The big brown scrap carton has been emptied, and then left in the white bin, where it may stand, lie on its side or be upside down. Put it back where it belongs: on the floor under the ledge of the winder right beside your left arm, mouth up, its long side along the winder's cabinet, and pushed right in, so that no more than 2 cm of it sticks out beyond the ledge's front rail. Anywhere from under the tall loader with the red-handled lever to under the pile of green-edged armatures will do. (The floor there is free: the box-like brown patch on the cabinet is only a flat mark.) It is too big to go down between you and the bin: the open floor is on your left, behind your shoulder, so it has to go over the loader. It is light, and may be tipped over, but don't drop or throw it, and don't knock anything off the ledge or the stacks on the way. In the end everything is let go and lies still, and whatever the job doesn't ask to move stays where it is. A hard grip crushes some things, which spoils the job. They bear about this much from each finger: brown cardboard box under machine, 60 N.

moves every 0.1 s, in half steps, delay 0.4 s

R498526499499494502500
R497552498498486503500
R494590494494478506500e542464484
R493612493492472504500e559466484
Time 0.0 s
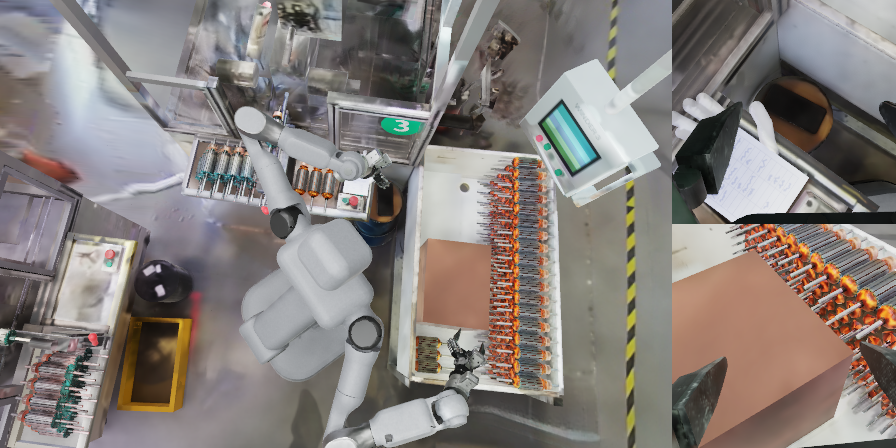C576 R625873242544558569584501446089e506838163 L554875397550583526545501411088e434803412

R486628493491468506500
R484626495491468506500
R487614498491470506500
R489600502491472503500
R491574506494476501500
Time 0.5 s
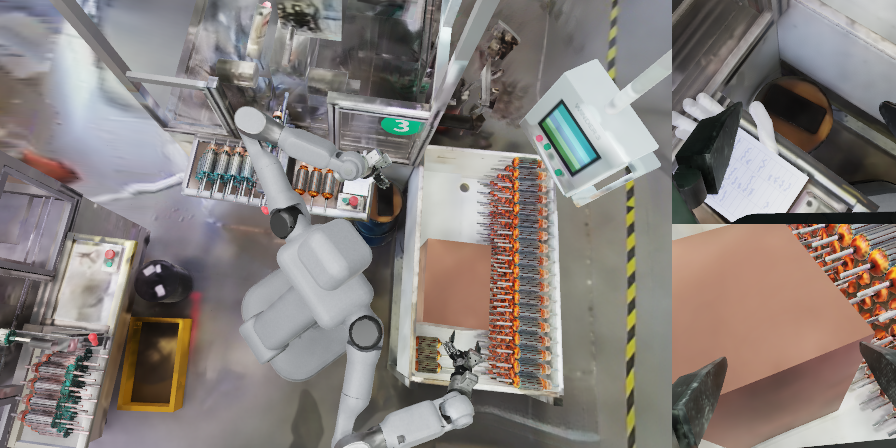C576 R624890242530561573593500462089e515833161 L554875397550583526545501411088e434803412

R492556509496482502500
R498530503497492501500
R501510503
hold
hold
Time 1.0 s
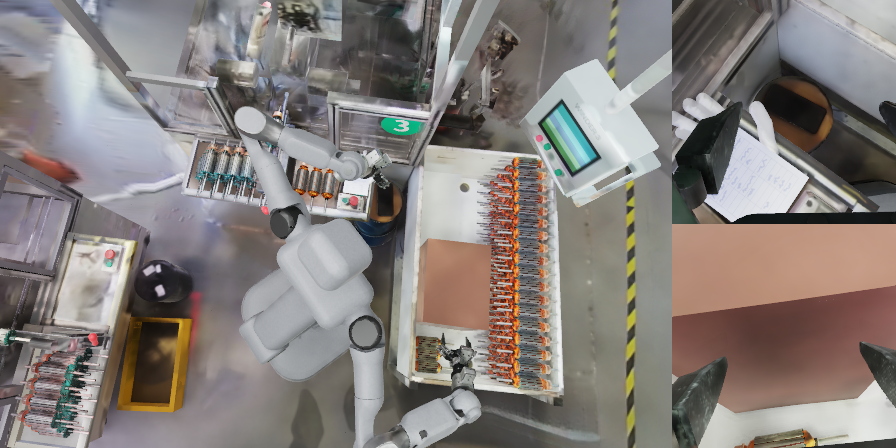C576 R621913242512566574599500485089e531832159 L554875397550583526545501411088e434803412

hold
R503500517
R505500532
R503484550
R503470557
R507444569
R509428580
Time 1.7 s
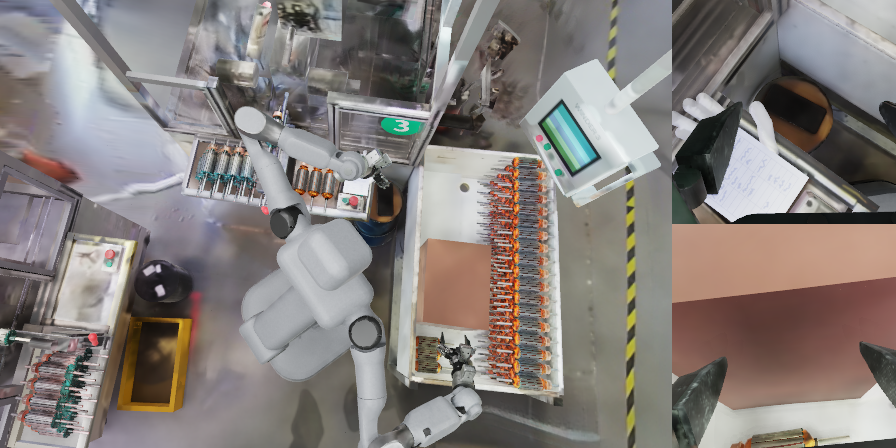C576 R621917244509567573599500488089e535832159 L554875397550583526545501411088e434803412

R512416599
R513418604
R512424609
R512428613
R512436616
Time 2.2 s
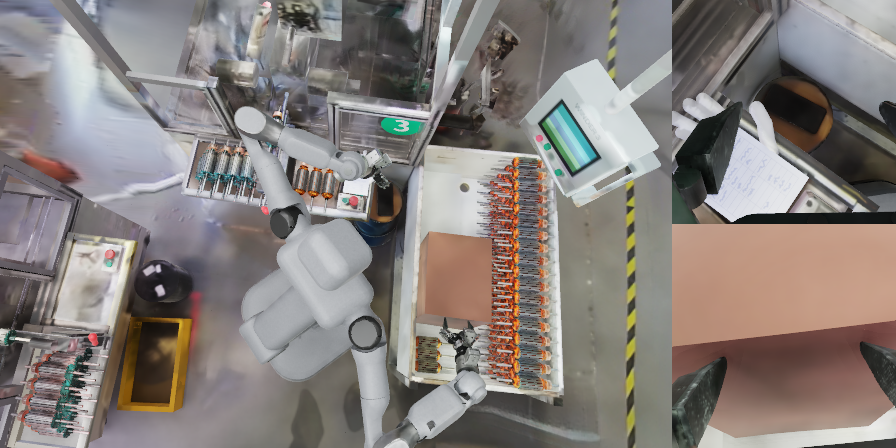C576 R623906260509568573599501487089e541832160 L554875397550583526545501411088e434803412

R511442618
R512450620
R511456622
R510464624
R511472622
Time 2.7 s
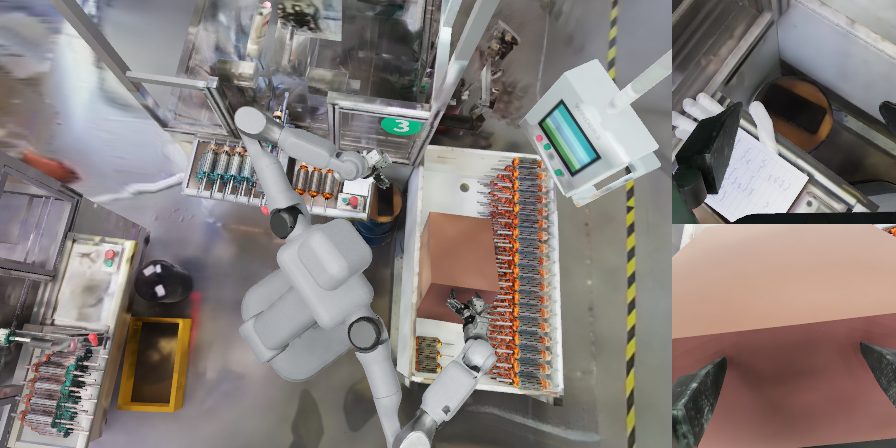C576 R627889287509567574599501487089e558830165 L554875397550583526545501411088e434803412

R512482623
R514488624
R510496605
R508500586
R505502547
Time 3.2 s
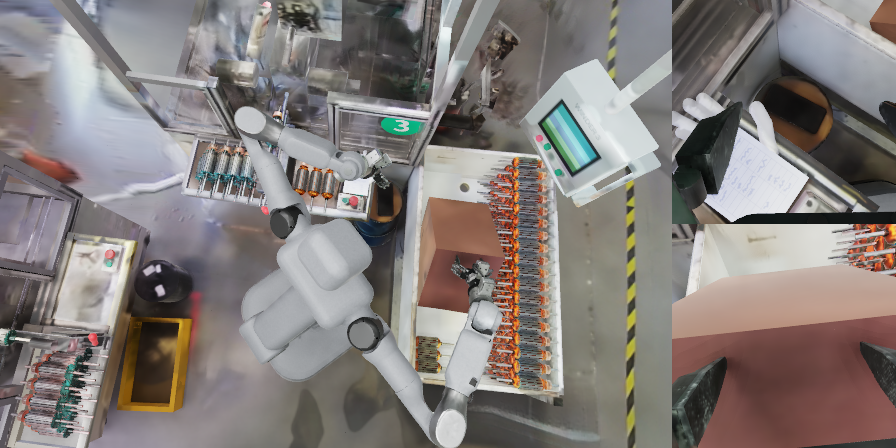C576 R631879317509567574599500487089e584820179 L554875397550583526545501411088e434803412

R502502516
hold
hold
hold
hold
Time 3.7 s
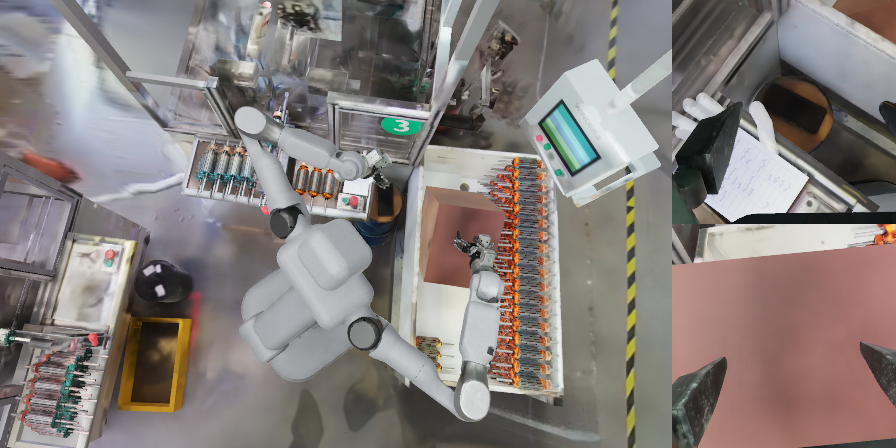C576 R633878337509567574599500488089e599811196 L554875397550583526545501411088e434803412

hold
hold
hold
hold
hold
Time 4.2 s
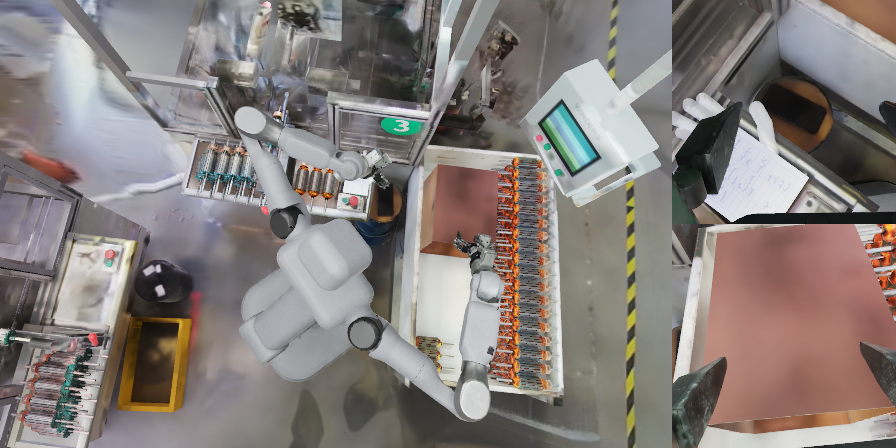C576 R633878337509567573599500488089e599811196 L554875397550583526545501411088e434803412

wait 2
R501512496495498485470
R502522489491496470470
R491536485488492453477
R490544482487490443493
R477552480487486443500
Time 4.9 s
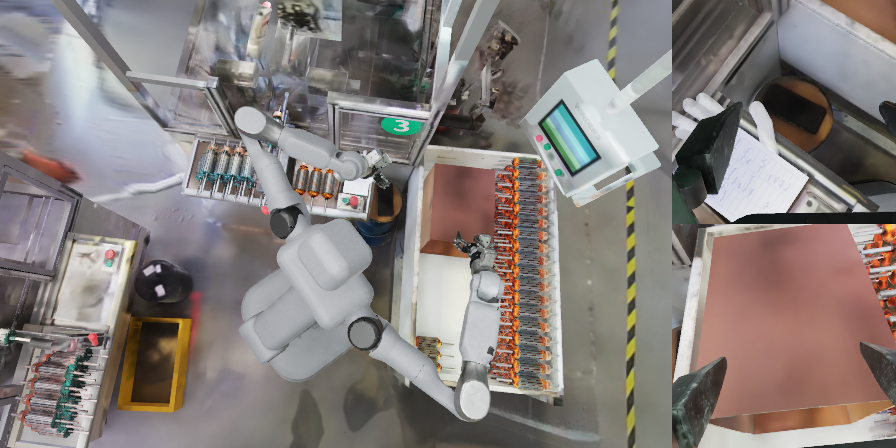C576 R634878337511567573599497488086e599811196 L554875397550583526545501411088e434803412

R477554477490486443500e498500499
R475554476492486447500e500502500
R472552477494484451500
R473550480497482453500
R474554478498482456500
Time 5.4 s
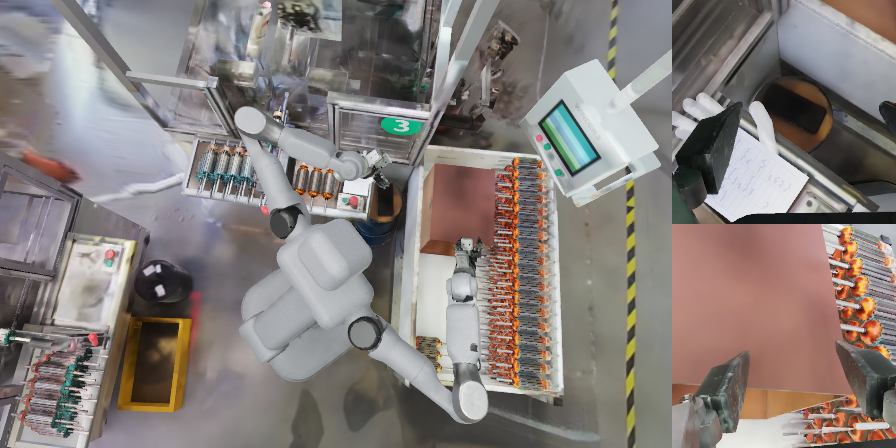C576 R636886333538562569587450497061e598813194 L554875397550583526545501411088e434803412

R473556482501480458500
R474554485503476459500
R473556482501470458500
R474552481504468457500
R480548480504468462500
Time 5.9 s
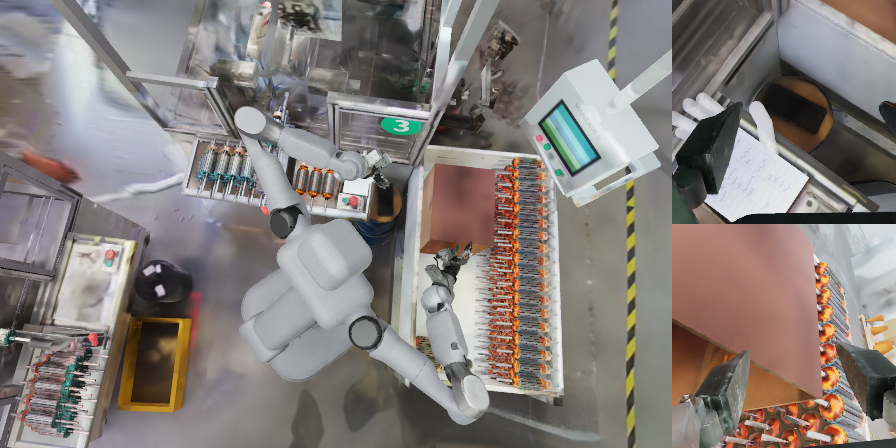C576 R632894329553539575553415507061e599816195 L554875397550583526545501411088e434803412

R480544482501468465500
R488530485501474472500
R490524486500480481500
R496514492499490490500
R499508497
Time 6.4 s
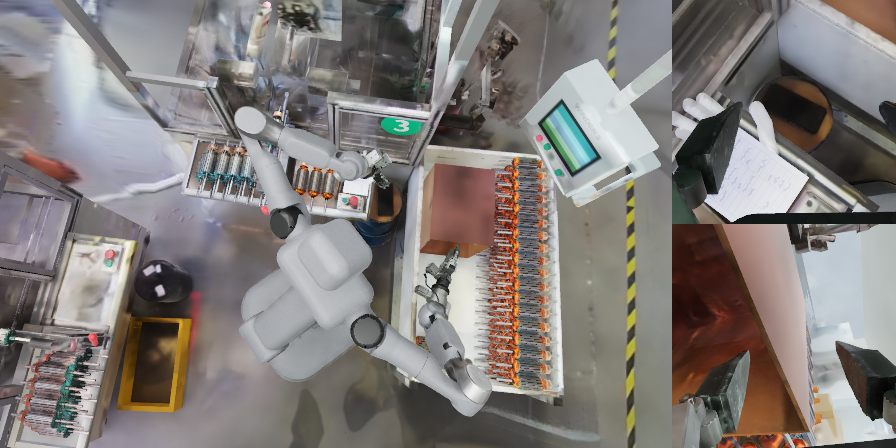C576 R625902327539515591514402511061e603820201 L554875397550583526545501411088e434803412

hold
hold
hold
R506498520508500498500
R514498540516498498500
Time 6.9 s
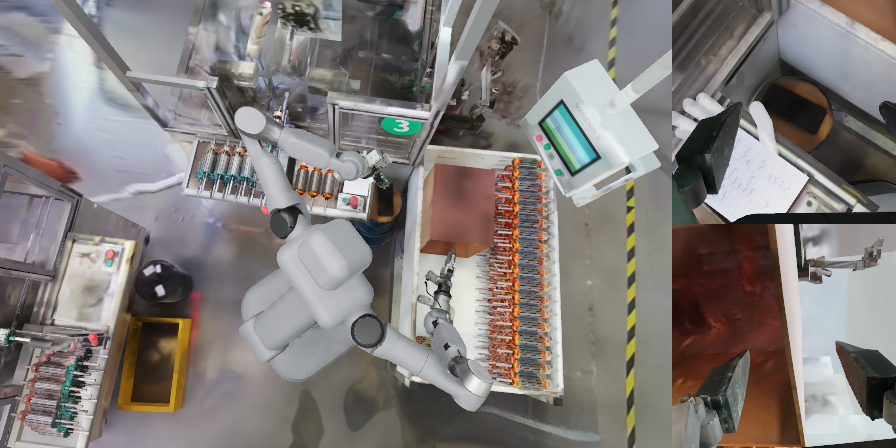C576 R624906325530511595501401511061e605822205 L554875397550583526545501411088e434803412

R519502563514498497500
R523504575511500498500
R518500574507498500500e528516581
R516500566e522502572
R511498545501498498484
R507498529501500498484
R506500513500500500460
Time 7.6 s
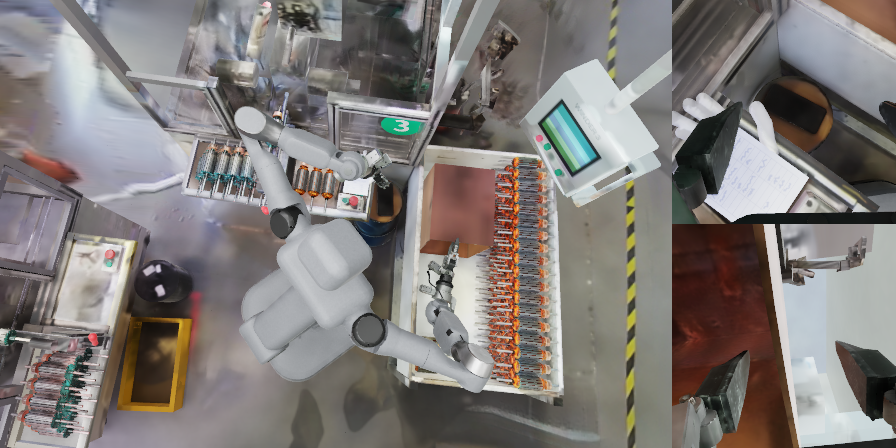C576 R628905336531501595500400501061e610828215 L554875397550583526545501411088e434803412

R501500506500500500460e504494512
R502500501500500500461e503492509
R499498502498500499478
R502494501500500500492
R502492504501500498495
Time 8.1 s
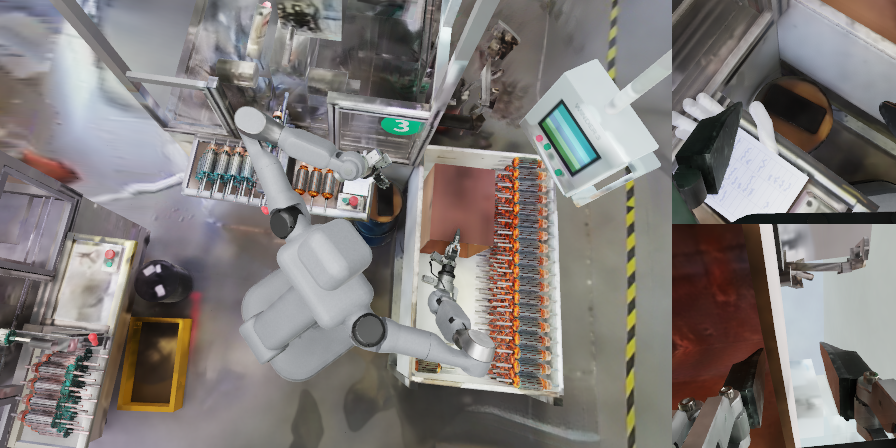C576 R630906346530500595500400500031e613829226 L554875397550583526545501411088e434803412

R502492501503500499495
R501494503503500499495
R501494503
R499496502
hold
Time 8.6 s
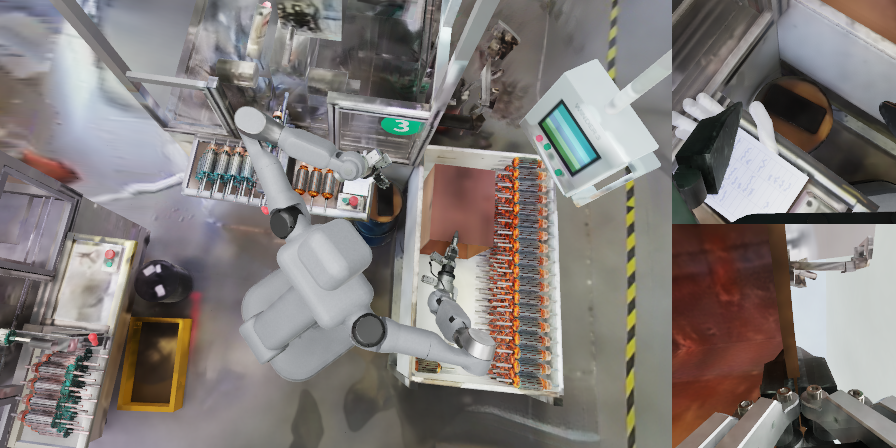C576 R630906345530501595500400501006e613828227 L554875397550583526545501411088e434803412

hold
hold
hold
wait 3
R501470503494500501495
R502440504490500501495
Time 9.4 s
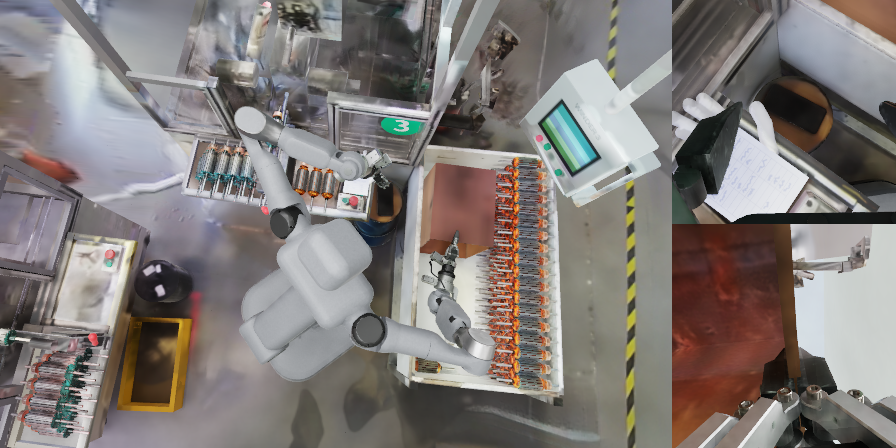C576 R630906346530500595500400500006e613826226 L554875397550583526545501411088e434803412

R506408513480500501495
R505398522470500502495
R502394530466500501495
R501398534467500500495
R500412536462500499495
R501422542460498500495
R500434550454498501495e478406548
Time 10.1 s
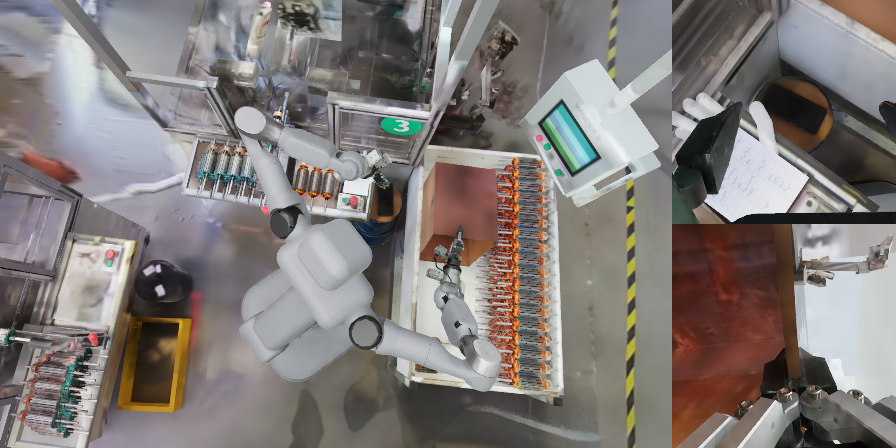C576 R631892348530520593503402520006e610809219 L554875397550583526545501411088e434803412

R503444557451498501495e480408578
R507470562445498500495
R511494567440498501495
R514538566434498502495
R515570565431498503495
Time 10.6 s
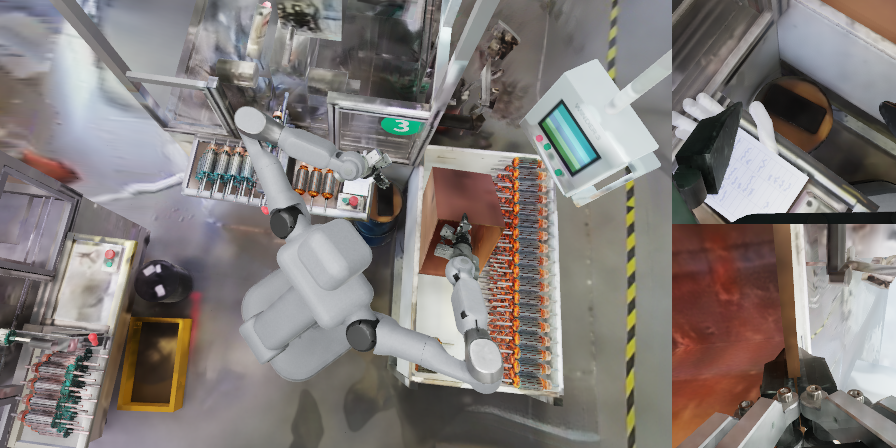C576 R630878357528557578508418557006e604785225 L554875397550583526545501411088e434803412

R513610549431500503495
R512630539436500503495e491604693
R512624525450502503495e499626643
R506614516462504504495
R503586507474502502495
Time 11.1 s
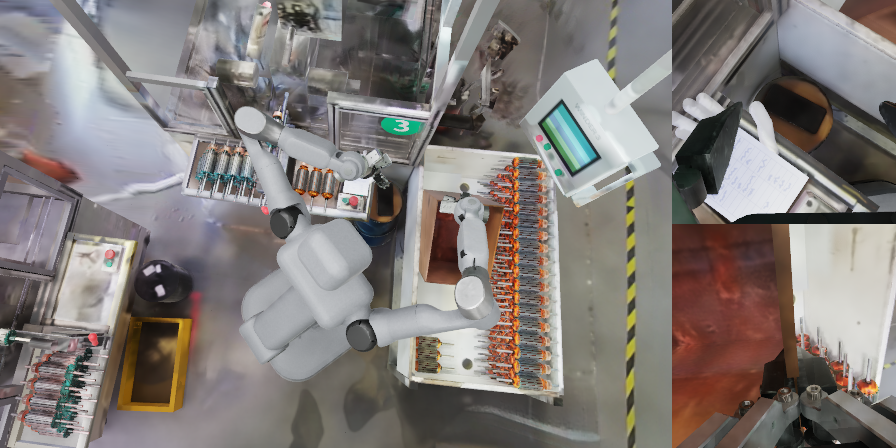C576 R630887371523591534508463592005e598774265 L554875397550583526545501411088e434803412

R506568499481502500495e501584542
R509546489488502500495e515566510
R501538491495504504495
R498520492
R506508487
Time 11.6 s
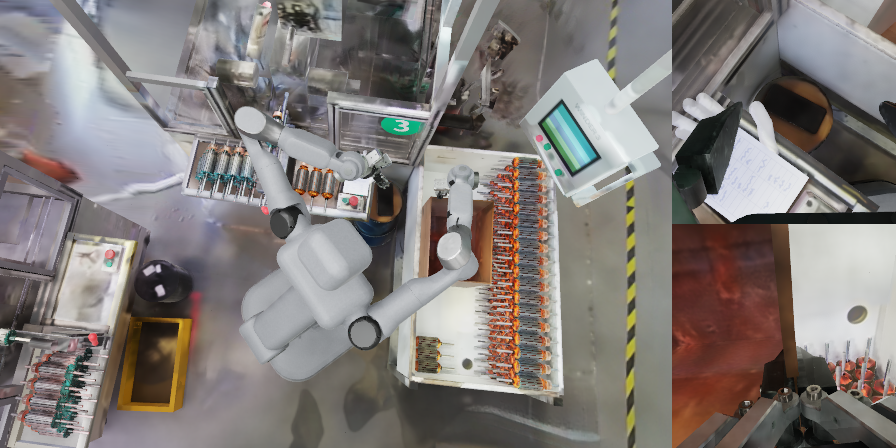C576 R631912377521598501508497600005e595796297 L554875397550583526545501411088e434803412

R505502489
R505502489
R504502491
R503500492
R501500496
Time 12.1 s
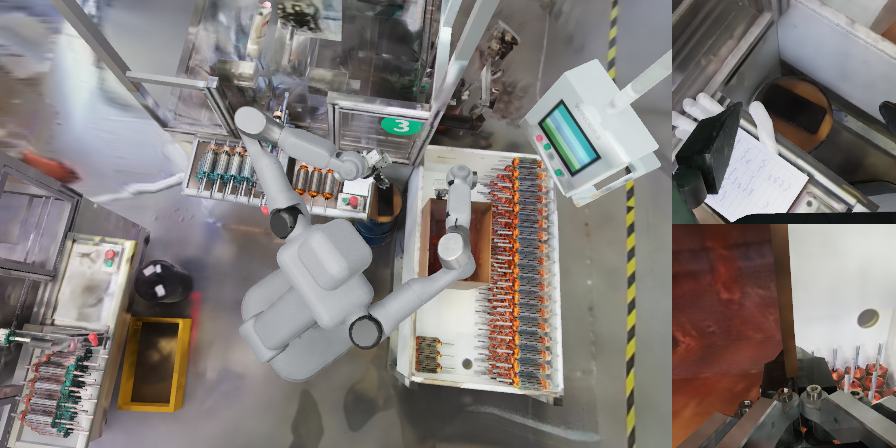C576 R631918377520598499509500600005e597805298 L554875397550583526545501411088e434803412

hold
hold
hold
R501500498501500498530 L515502488502512497460
R500500500501500498531 L530504477504524493460
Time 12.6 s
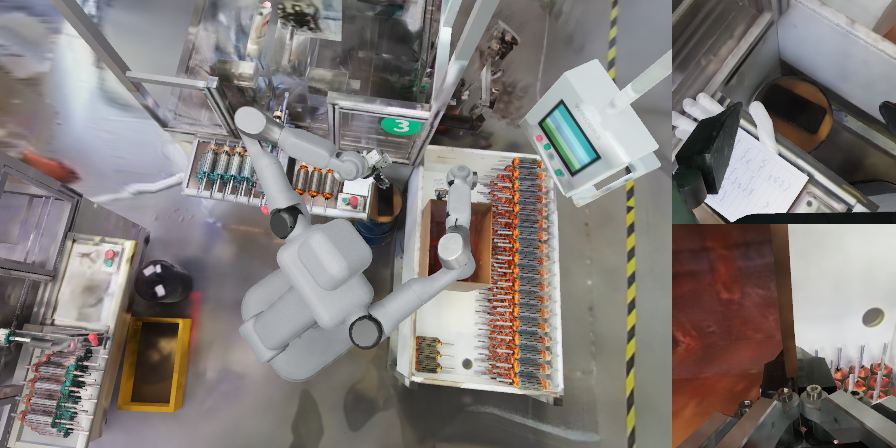C576 R632918376520598497509501600005e597805298 L554875397550583526545501411088e434803412

R499480502500500500540 L544508459507538493464
R497462501500500500534e513498480 L553508449510546492483
R499430504502500501523e516484472 L552508446509548494494
R490416508504500505511 L549508451511548495500e529470503
R494402498508502505500 L546508456511548498500e538456501
R497396486510506507500 L541508460512548500500
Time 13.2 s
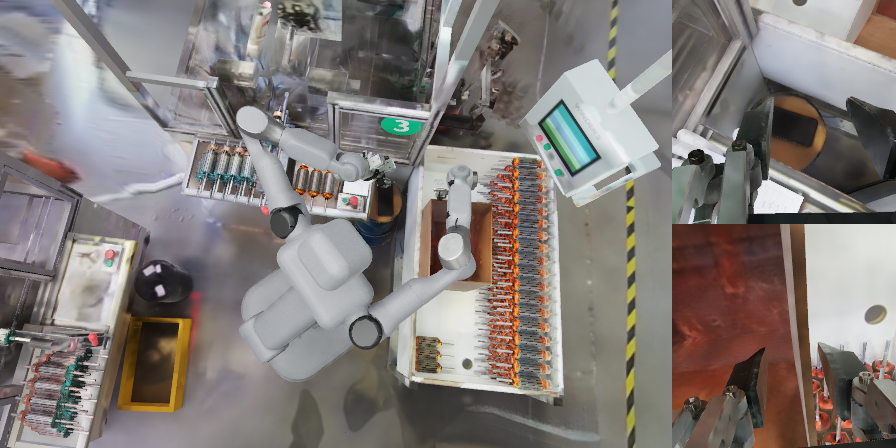C576 R632916375522598496509502600042e597803297 L562875391559579519526504403047e436803412

R501412451521516519500 L538508465511548505500
R497430428532524531500 L536512464512548508500e567438494
R501450400535530535500 L539512466513548509500e582422485
R493458397534530532500 L536516471517548511500
R488466391532530531500 L538518472517550511500
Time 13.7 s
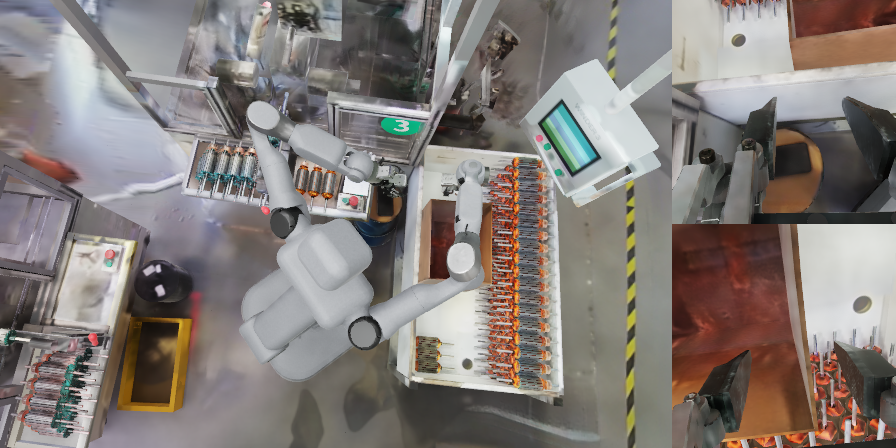C576 R631894372516599501513497599058e601795285 L574877377565576497480513403044e445796413

R488468387531530530500 L540522469516552513500e609438469
R489468382527530525500 L543526468516554515500e624438457
R487468381525530521500 L541528474520554518500
R483468381524532518500 L544532474521552519500
R483472376521532516500 L548532467520554520500
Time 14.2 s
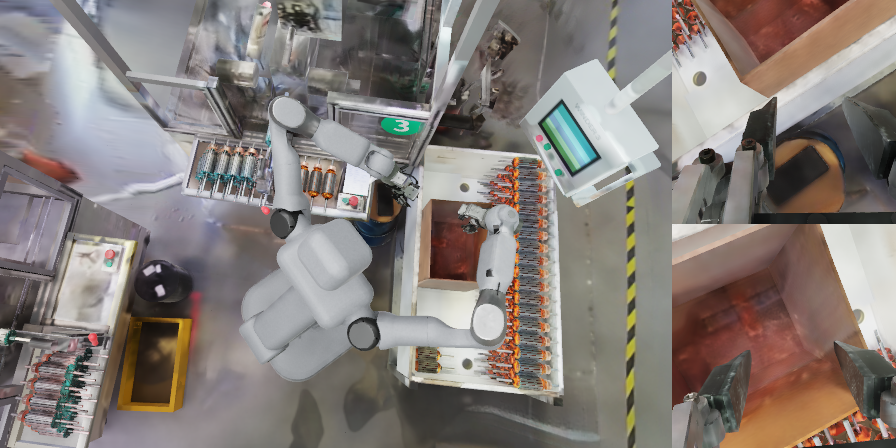C576 R630883348492596528541478588058e610793242 L583881366552583478437520425044e467781410

R482470375518532512500 L550534464522554522500
R482470375515532510500 L554534466523552520500
R480470374513532506500 L550532464521546519500
R482468375511534505500 L549530470519542515500e599542448
R479464379509536501500 L540522476515532510500e570550470
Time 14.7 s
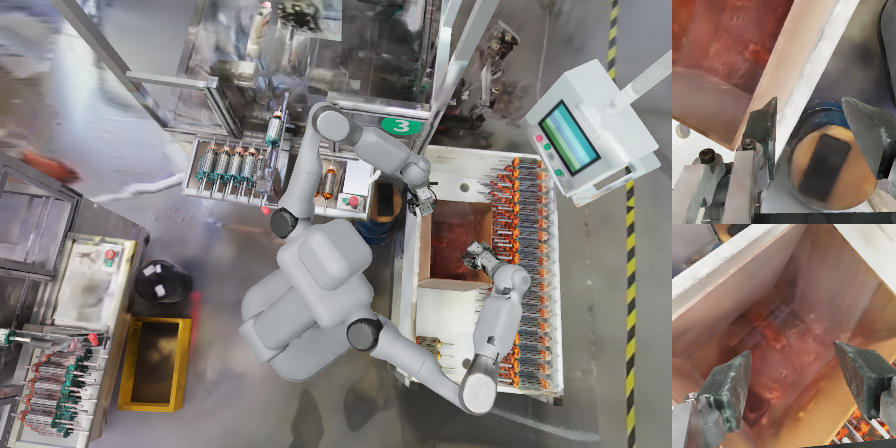C576 R628875317487586549568471568058e598805199 L591889356522594475406514470044e499773397

R482464378506538499500 L534518474509522508500
R482466390505534496500 L520508484504512505500
R487468400502532494500e401554466 L511502495e506530516
R488474423499526494500e424516474 L504498505e495532533
R490484436495520497500 L502500494
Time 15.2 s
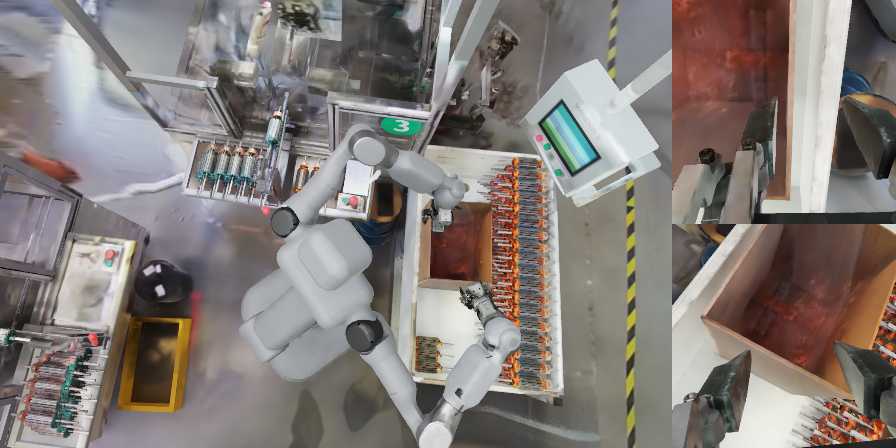C576 R624869284499582557586472542058e573828171 L601897348500599487400501509044e524779383

R493494467497510498500 L502500494
R498498492 Le497508508
Le498510511
hold
hold
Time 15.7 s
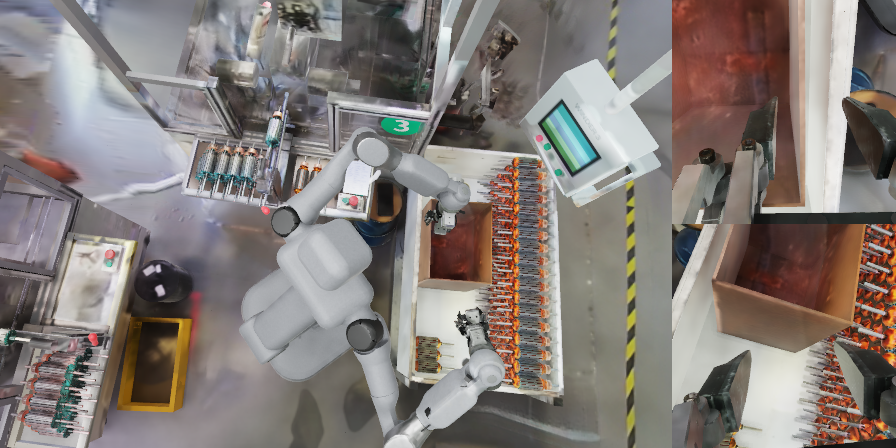C576 R621863264513583555593470523058e553841164 L602898347498599489401500512044e527784384

hold
hold
hold
hold
hold
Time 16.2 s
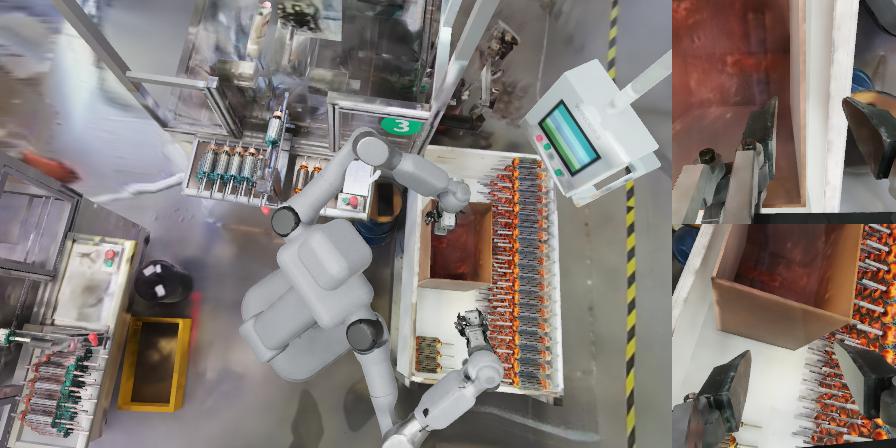C576 R620863263515583554593469522058e552841164 L602898347498599488401500512044e527785385

L501522491506494499500
L500546481511490498500
L493574478507496500500
L490586486e521568516
L492582497501500503493e514576526
L494570487496500502493
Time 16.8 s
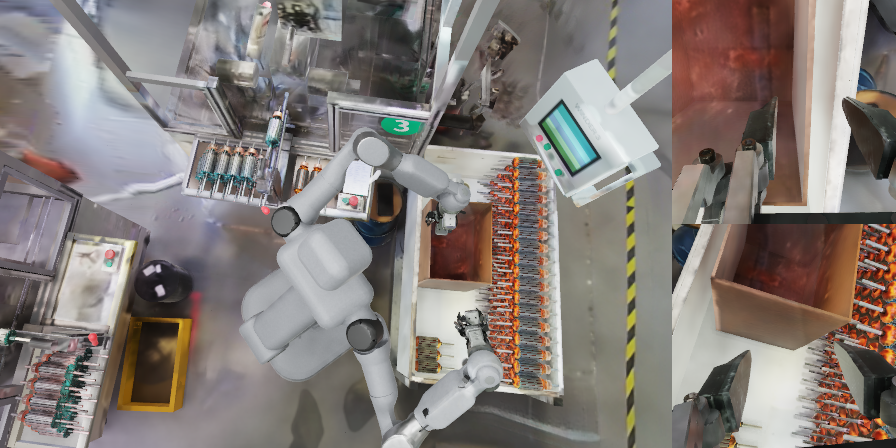C576 R621863263515583554593469522058e552841164 L604899347500599490400501509044e528786385

L499544490497500501479
L499528497500500500483
L500514500500500500466e500526512
L500506500500500500474e497522512
L501500496497500501485
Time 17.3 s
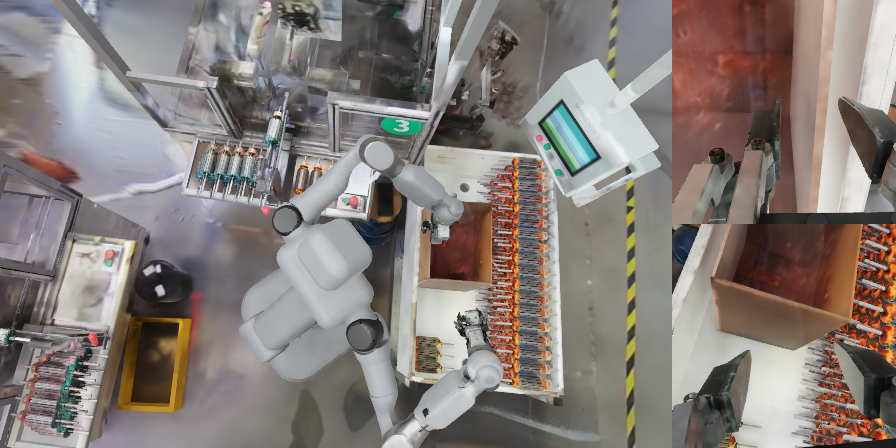C576 R621863263515583554593469522058e552841164 L603917344500600493400500508039e533799386

L501500496500500500495
L502500497500500500495
L502500497500500500495
L501500498
L499500497
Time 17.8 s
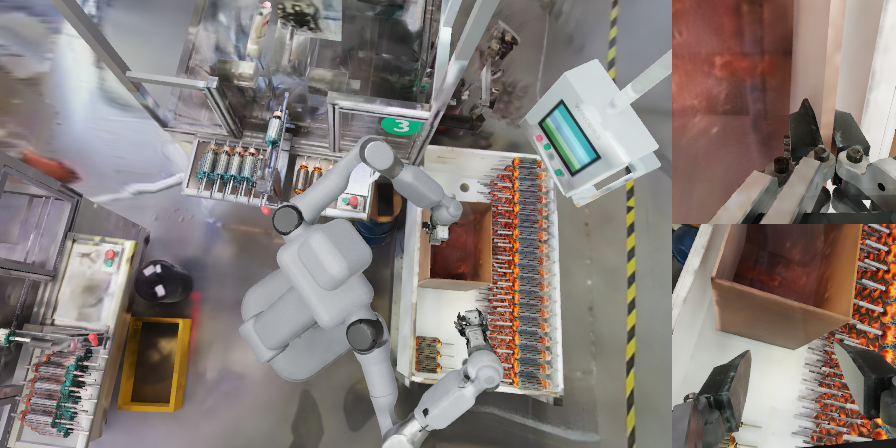C576 R621863263515583554593469522058e552841164 L602921344499600493400500508006e533803388

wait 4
L496464499
L490428501
L491374503502504494495
L493344503502508489495e444416520
L487330498500508488495e434412516
L482334498500506488495
L477334502503504488495
L476334501503502485495
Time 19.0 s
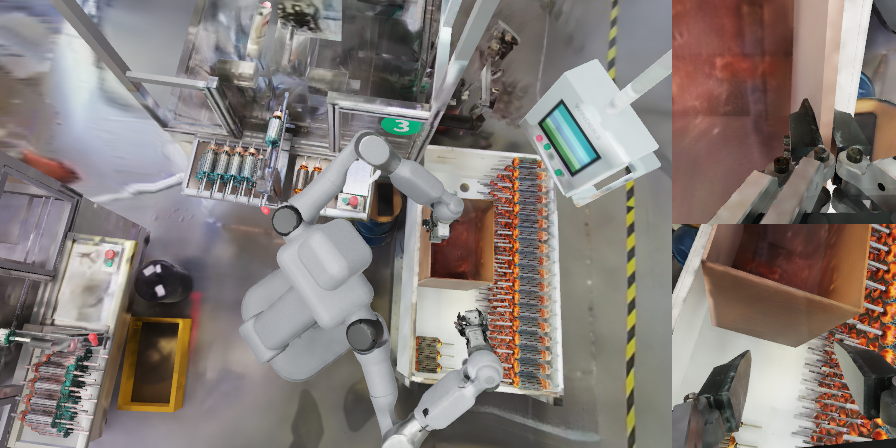C576 R621863263515583554593469522058e552841164 L600909344499600493400500508006e529796389

L474336500502500482495
L468336501502498482495e403406479
L465336499503496481495e397404468
L465336506507496478495
L461340505505494477495
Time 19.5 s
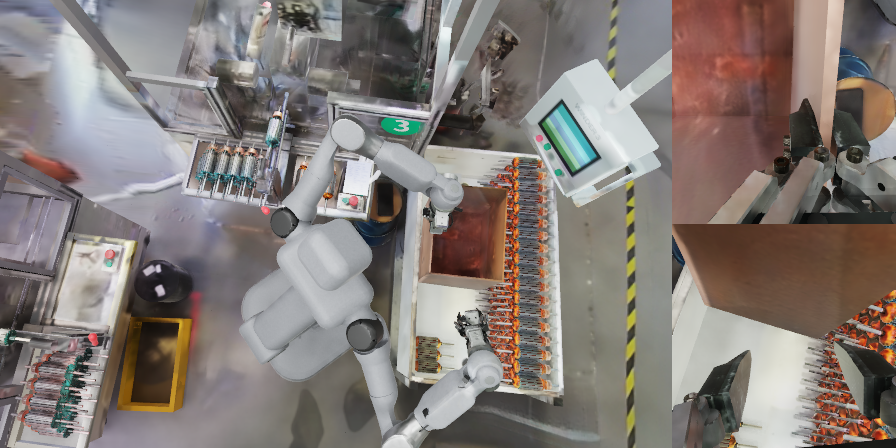C576 R621863263515583554593469522058e552841164 L594864343509599494401510513006e510773391

L456338497502494475495e383442466
L454338496504494472495e374444455
L453338503506492468495
L448340502505490467495
L446340498503492466495e381480455
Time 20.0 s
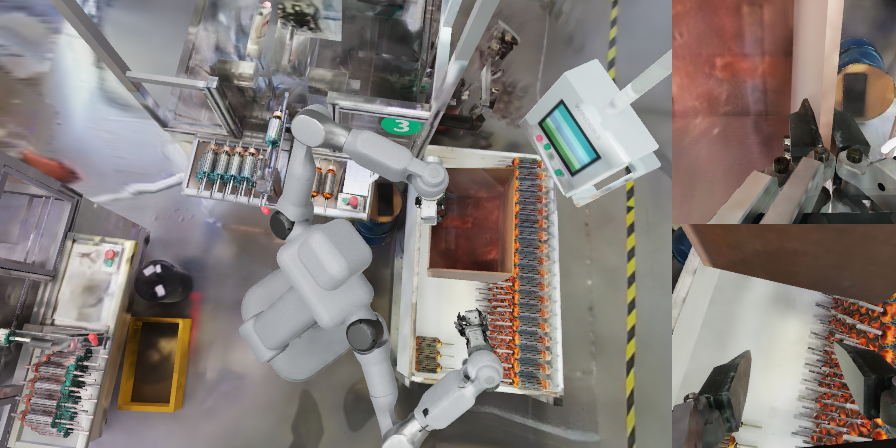C576 R621863263515583554593469522058e552841164 L584825342525597496404525510006e485756386

L447336496505492463495e380482442
L449332505508488459495
L445334504507486457495
L441338502507488457495e398508447
L433338497510488456495e397510435
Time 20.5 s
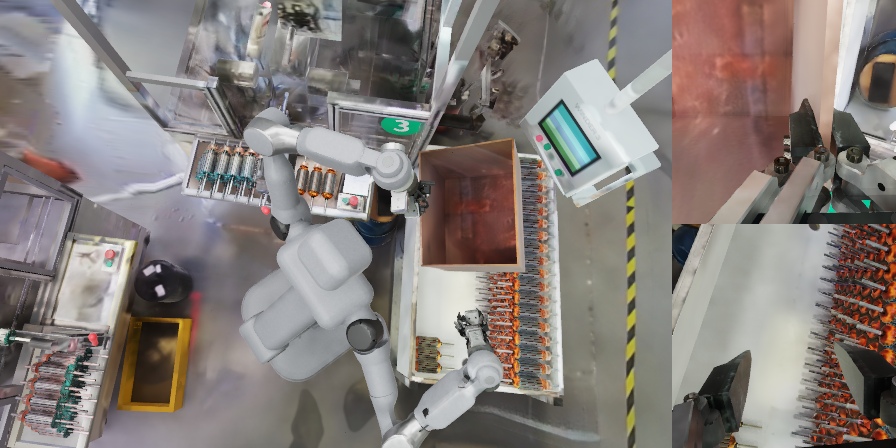C576 R621863263515583554593469522058e552841164 L572791340546589500411546506006e459748378

L430338502512484456495
L420342498514482454495
L413348493515482452495e412528430
L403354487517480452495e410532415
L396356487520476451495
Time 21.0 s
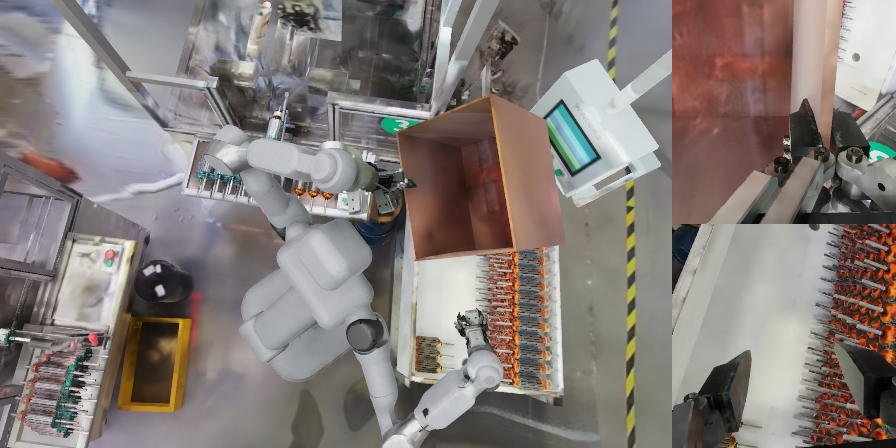C576 R621863263515583554593469522058e552841164 L557754340572568512431572503006e434748365

L389362487520474451495
L386366485522472452495e432546403
L379374487526466453495e436552386
L371378496529460452495
L369384507530458455495
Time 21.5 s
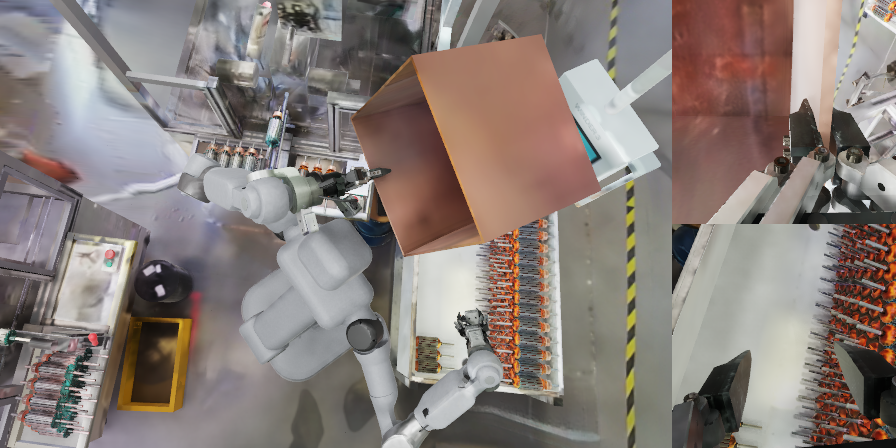C576 R621863263515583554593469522058e552841164 L534716337589529536466594507006e413755346

L369392510530454458495e472552398
L368400516534448463495e480552391
L360406520536444466495
L365416524534442474495
L369422524533440479495
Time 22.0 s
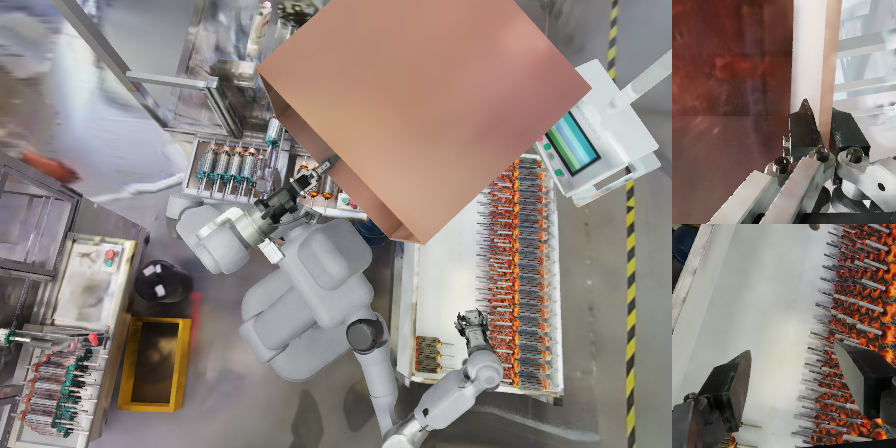C576 R621863263515583554593469522058e552841164 L505687335575484565498597526006e402766323

L371426521533438486495
L371430521533436490495
L375432518531434496495
L378436518531434501495e501502496
L383442518528434504495e495498511
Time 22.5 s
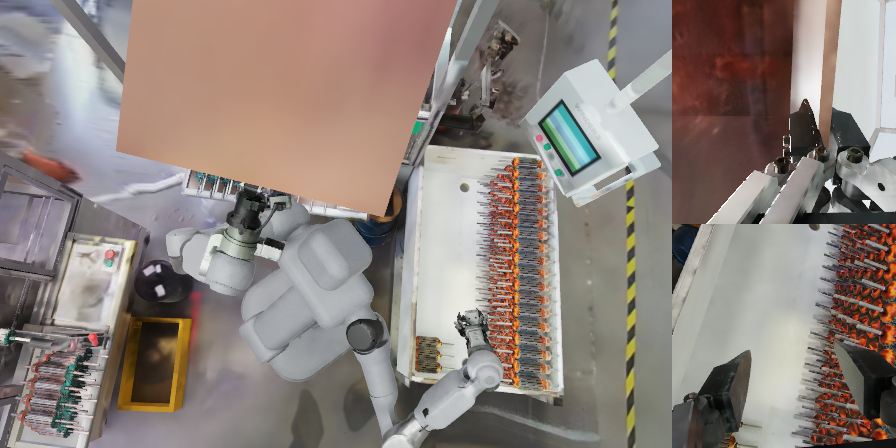C576 R621863263515583554593469522058e552841164 L472664339528447580498583556005e401775302

L392444518524436507495
L402450517519432510495
L400452513518430512495e498496506
L417462513512442510495e490496522
L437472519506458509495
